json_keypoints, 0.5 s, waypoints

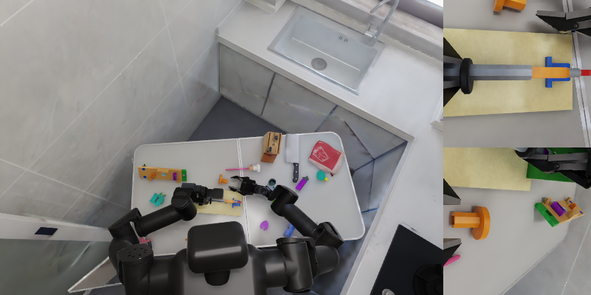R 372 -97 54, 39 75 -53, 92 -29 27, 39. L 295 46 71, -5 -23 -97, -99 17 1, 18. Camera 76 -20 1373, 35 -2 -93, -8 -100 0
{"right": {"points": [324.8, -187.0, 117.3, 344.7, -88.1, 46.1, 398.6, -105.0, 61.8]}, "left": {"points": [300.0, 74.1, 187.9, 275.8, 49.3, 71.4, 313.3, 42.8, 71.2]}}

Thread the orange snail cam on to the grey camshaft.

{"right": {"points": [330.9, -173.0, 107.2, 350.0, -73.8, 36.0, 404.7, -90.7, 51.9]}, "left": {"points": [300.1, 76.0, 187.1, 283.3, 50.9, 70.4, 306.5, 47.1, 70.2]}}
